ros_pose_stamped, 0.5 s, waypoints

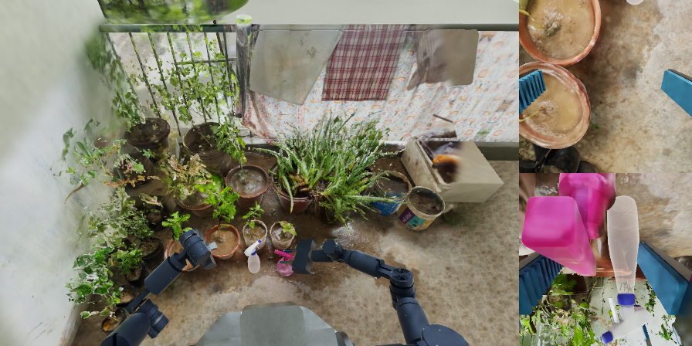R 524 -130 162, 32 72 -61, -91 41 1, 55. L 503 222 302, 22 -10 -97, -90 -41 -17, 92. Camera -45 22 1458, 66 -4 -75, -8 -100 -2
right_pose: {position: {x: 0.5245, y: -0.1299, z: 0.1622}, orientation: {x: -0.488, y: 0.754, z: 0.242, w: 0.368}}
right_gripper: {position: 0.0547}
left_pose: {position: {x: 0.5026, y: 0.2219, z: 0.3020}, orientation: {x: -0.829, y: 0.545, z: -0.121, w: 0.021}}
left_gripper: {position: 0.0920}

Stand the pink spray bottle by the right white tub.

right_pose: {position: {x: 0.5176, y: -0.1533, z: 0.1795}, orientation: {x: -0.485, y: 0.758, z: 0.238, w: 0.366}}
right_gripper: {position: 0.0920}
left_pose: {position: {x: 0.4984, y: 0.2174, z: 0.2982}, orientation: {x: -0.829, y: 0.545, z: -0.122, w: 0.021}}
left_gripper: {position: 0.0918}
